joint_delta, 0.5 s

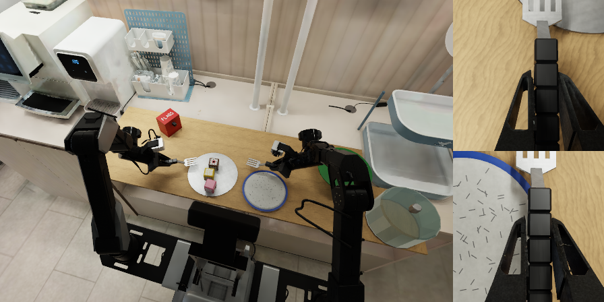R joints 18 140 -93 25 35 -57, 428 -92 108, 13 65 -75, 98 -18 2, 16. L joints 18 127 -51 6 -47 76, 345 320 96, 35 -63 -69, -89 -46 -3, 16. Camera -95 -41 904, 56 15 -82, 26 -97 0

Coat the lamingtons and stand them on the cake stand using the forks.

R641622156808445439484 L439510338774560658484
